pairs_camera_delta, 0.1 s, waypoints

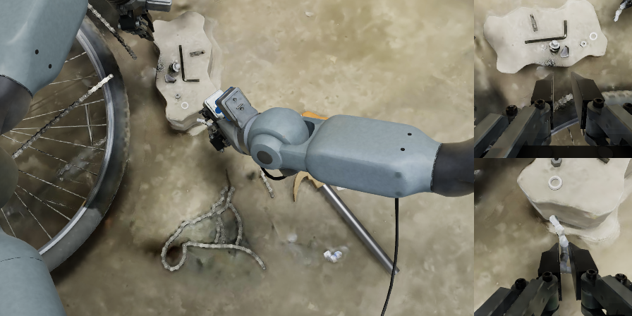R -51 -64 1202, -39 -11 91, 72 -66 23, 10. L -158 -228 1079, 20 27 94, 3 96 -28, 16. Camera 1264, 0 -23 -97

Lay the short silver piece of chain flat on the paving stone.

R: position x=-8 y=-23 z=-1 rotation rx=+0.5 ry=+0.0 rz=-0.2 grip=-10 | L: position x=+0 y=+0 z=+0 rotation rx=+0.2 ry=-0.2 rz=-0.1 grip=-1
